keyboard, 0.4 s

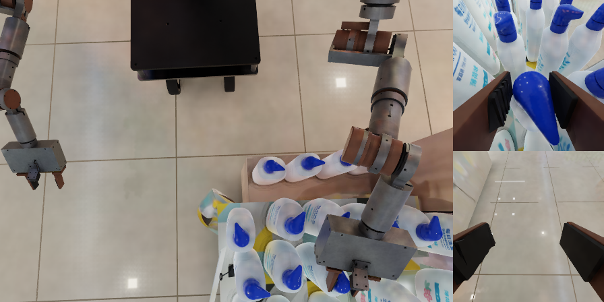R -559 955 79, 3 69 -72, -100 0 -4, 72. L 225 631 -143, -15 64 -75, -98 -1 20, 37. Base. Camera 861, 0 98 19, 100 0 0

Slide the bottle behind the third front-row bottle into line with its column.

L> d3 r8 x12
